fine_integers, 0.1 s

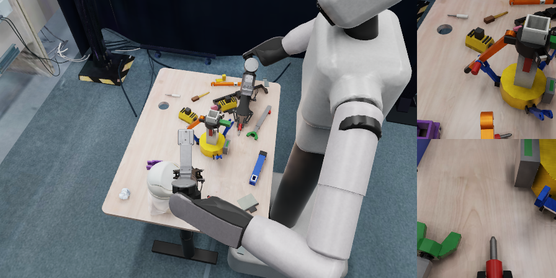R 251 -211 15, 2 77 -64, 100 -2 1, 14. L 382 168 218, 17 -70 -70, -97 -23 -2, 13. Camera 214 696 1121, 11 -59 -80, -98 -19 0
25050,-21097,1468,-17195,-16875,-8164,1437,38207,16775,21754,19724,-15796,8507,1327

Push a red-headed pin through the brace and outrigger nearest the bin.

24933,-21102,3367,-17195,-16874,-8165,260,37550,15597,21822,20326,-15684,8173,0
